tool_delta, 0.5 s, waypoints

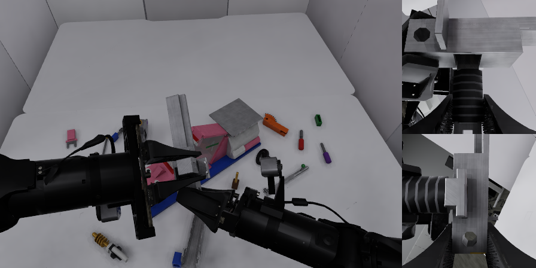R -16 370 190, -92 2 39, 24 84 50, 25. L -12 308 197, 92 25 31, -17 -44 88, 24. Camera 688, 0 77 64, 100 0 0

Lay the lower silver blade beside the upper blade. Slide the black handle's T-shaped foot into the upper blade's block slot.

R499500500500500500475 L507500491500500500476
